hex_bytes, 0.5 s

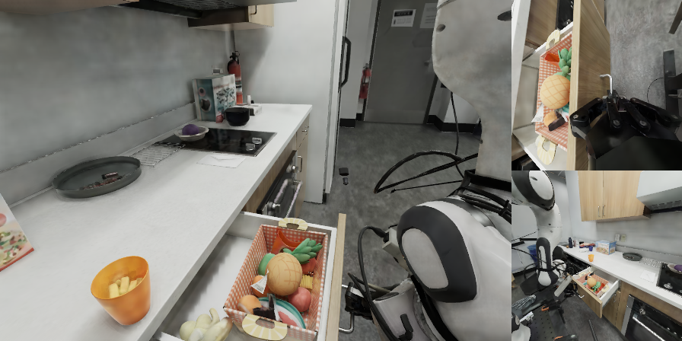R 180 492 341, -29 77 57, 81 51 -29, 9. Camera 577, -2 44 90, 100 4 0

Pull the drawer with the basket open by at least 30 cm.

8098217F07F880D7F9FEB
